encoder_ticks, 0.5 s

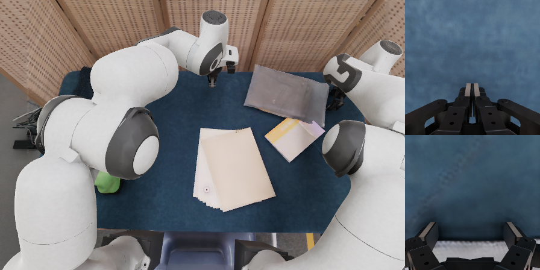R joints -18 57 -6 -73 8 129 33, 688 -534 10, 0 2 -100, -97 25 0, 74. L joints -11 46 -12 -82 10 128 15, 683 -4 84, 1 -1 -100, -100 -8 -1, 2. Camera 154 -17 858, 36 4 -93, 9 -100 -1
1843,2691,1980,1216,2137,3519,2419,74,1925,2570,1911,1115,2166,3500,2215,2

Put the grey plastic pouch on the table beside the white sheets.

1869,2694,1979,1239,2112,3499,2402,74,1925,2570,1911,1115,2166,3500,2215,0
